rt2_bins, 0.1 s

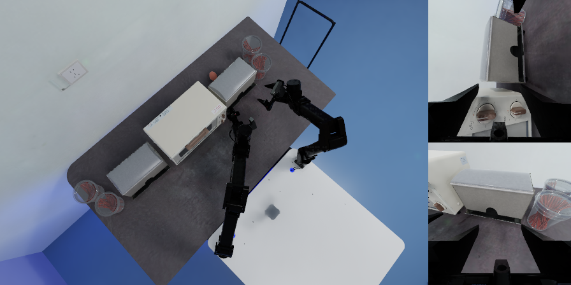R 383 -400 124, 84 20 -50, 24 -97 0, 87. L 416 -205 136, 80 -53 -29, -36 -3 -93, 87. Camera 154 203 1314, 18 -19 -96, -72 -69 0

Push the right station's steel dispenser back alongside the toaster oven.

0 128 128 128 128 128 128 0 128 128 128 128 128 128 0
